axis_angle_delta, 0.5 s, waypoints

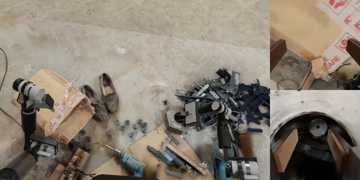R 590 -283 70, 0 61 -80, 100 1 1, 37. L 491 470 335, 2 -2 -100, 2 -100 2, 74. Camera 79 -25 1445, 45 2 -89, 7 -100 1

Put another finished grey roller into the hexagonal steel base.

right position: -0.2 -3.1 6.2; rotation: -0.47 0.29 -0.84 3.6; gripper: 3.7
